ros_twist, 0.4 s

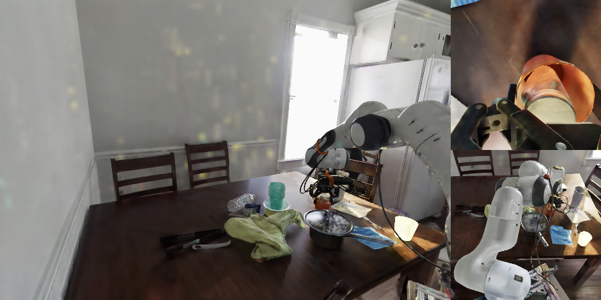R 582 446 71, 0 -1 -100, -60 80 -1, 77. Camera -560 196 592, 76 60 -23, 62 -78 2

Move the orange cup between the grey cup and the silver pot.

twist: {linear: {x: 0.001, y: 0.002, z: -0.001}, angular: {x: 0.00, y: 0.00, z: 0.00}}
gripper: {position: 0.036}
